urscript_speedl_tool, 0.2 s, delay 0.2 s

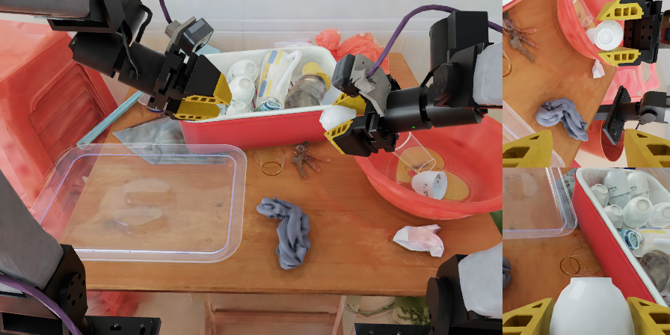R 120 354 467, -75 49 45, 31 -34 89, 43. L -54 308 455, 87 48 -4, 40 -77 -49, 44. Camera 499, -2 69 72, 100 2 0

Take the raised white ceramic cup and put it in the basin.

speedl(in_tool([-0.087, 0.056, -0.101, 0.10, -0.31, 0.09]), a=5) # right
rq_move(169) # right
speedl(in_tool([0.000, -0.001, 0.004, 0.01, 0.01, 0.00]), a=5) # left
rq_move(135) # left
